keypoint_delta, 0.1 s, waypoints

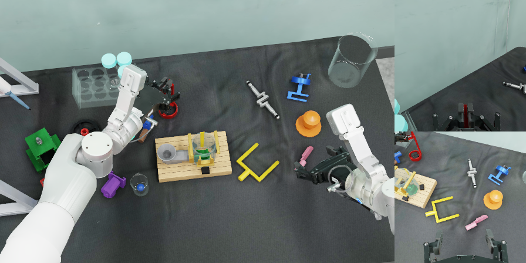R 239 911 384, -33 71 62, 88 0 47, 69. L -73 974 601, 50 26 83, 86 0 -52, 6. Camera 1083, 0 90 44, 100 0 0

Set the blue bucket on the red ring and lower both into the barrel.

R500500500497499498505499503 L500476500494505503503505497
